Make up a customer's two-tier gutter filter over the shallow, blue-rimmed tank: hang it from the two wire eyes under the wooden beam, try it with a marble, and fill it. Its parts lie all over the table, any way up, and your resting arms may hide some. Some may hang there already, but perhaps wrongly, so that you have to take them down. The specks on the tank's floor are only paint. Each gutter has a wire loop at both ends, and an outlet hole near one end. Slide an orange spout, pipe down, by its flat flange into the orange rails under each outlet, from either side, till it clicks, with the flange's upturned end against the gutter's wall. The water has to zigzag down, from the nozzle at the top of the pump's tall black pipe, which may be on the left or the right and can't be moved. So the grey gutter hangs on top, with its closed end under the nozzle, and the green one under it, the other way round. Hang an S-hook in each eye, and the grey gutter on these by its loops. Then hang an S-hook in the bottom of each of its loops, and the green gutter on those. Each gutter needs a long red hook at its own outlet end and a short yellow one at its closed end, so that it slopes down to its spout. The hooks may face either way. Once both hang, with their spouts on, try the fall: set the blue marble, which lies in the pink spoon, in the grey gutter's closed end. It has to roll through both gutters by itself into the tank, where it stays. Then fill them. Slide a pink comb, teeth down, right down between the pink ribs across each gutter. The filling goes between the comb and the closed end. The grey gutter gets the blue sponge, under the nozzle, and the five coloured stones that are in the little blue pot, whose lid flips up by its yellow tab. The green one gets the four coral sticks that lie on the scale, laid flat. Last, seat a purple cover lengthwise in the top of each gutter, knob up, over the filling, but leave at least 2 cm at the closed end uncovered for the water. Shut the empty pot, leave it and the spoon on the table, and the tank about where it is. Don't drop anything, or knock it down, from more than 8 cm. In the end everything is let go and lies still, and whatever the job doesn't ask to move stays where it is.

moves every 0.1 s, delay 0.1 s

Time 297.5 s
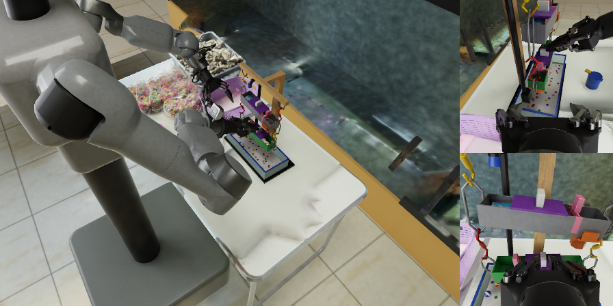C551 R527723463573549548557496418019e497655349 L499726492555566449433499426088e379640514

R475491484 L501485502
R473499483500500501540 L501492501
R473505483500500501540e485512486 L501496502
R478508486499500501540e483513486 L500498503
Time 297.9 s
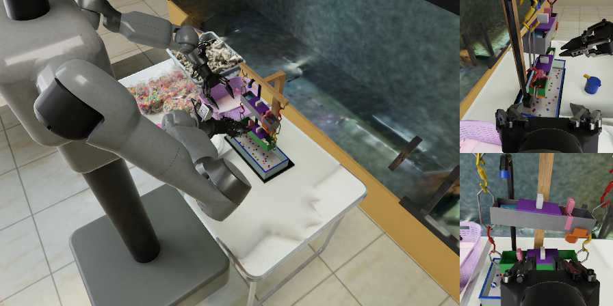C551 R518719458573548548557497418038e496656345 L499722492555566449432499426089e377638516

R483509488499500501540 L500499503
R492505493500500500530 L500499503
R496503496500500500518 L500499503
R498502497499500500505 L500499503
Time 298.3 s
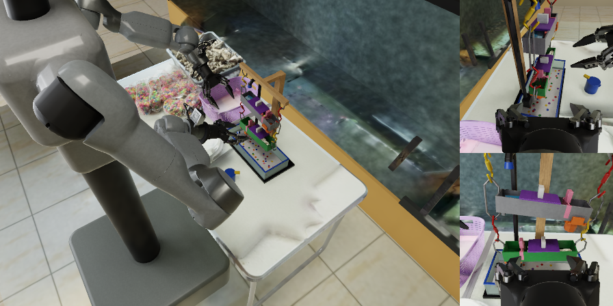C551 R513721454573549548557497418086e492659342 L499722492555566448432499426089e377638516

R499501498 L500499503
R499501499 L499499502
R499502499
R499502499
